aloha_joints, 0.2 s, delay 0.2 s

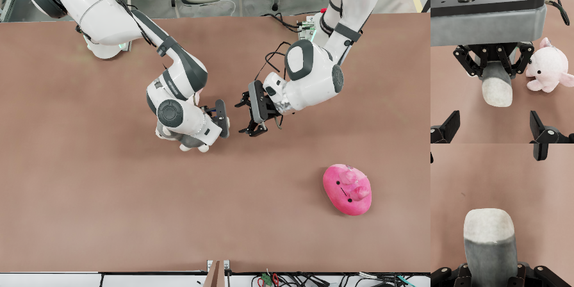R joints 28 42 15 -82 16 120 -64, 491 -3 147, -27 29 -92, 96 13 -24, 40. L joints -6 17 -31 -120 -54 146 88, 490 85 221, -3 -68 -73, -97 -14 17, 89. Camera 875 27 1041, -34 -3 -94, 0 100 -3
[-0.096, 0.289, -0.534, -2.094, -0.941, 2.543, 1.543, 1.00, 0.497, 0.728, 0.255, -1.433, 0.274, 2.096, -1.108, 0.45]

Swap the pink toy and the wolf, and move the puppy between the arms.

[-0.134, 0.441, -0.536, -2.004, -0.934, 2.566, 1.634, 1.00, 0.499, 0.728, 0.253, -1.433, 0.274, 2.096, -1.108, 0.02]
